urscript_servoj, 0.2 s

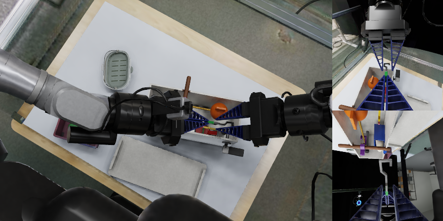R joints -56 -28 32 -58 -102 93 -5, 332 0 282, -40 69 -60, -86 -50 0, 22. L joints -52 76 -89 -130 -51 19 -19, 316 35 298, 45 -80 -40, -87 -49 0, 5. Camera 149 44 1125, 17 10 -98, 50 -86 0
servoj([-0.9738, -0.4885, 0.5594, -1.0046, -1.7767, 1.6226, -0.0882]) # right
rq_move(200) # right
servoj([-0.9057, 1.3262, -1.5526, -2.2641, -0.8933, 0.3341, -0.3305]) # left
rq_move(242) # left

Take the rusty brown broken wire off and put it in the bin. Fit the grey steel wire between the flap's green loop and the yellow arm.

servoj([-0.9914, -0.5373, 0.5478, -1.0260, -1.7713, 1.6398, -0.0618]) # right
rq_move(156) # right
servoj([-0.9620, 1.3416, -1.6105, -2.3182, -0.7586, 0.4070, -0.2625]) # left
rq_move(255) # left
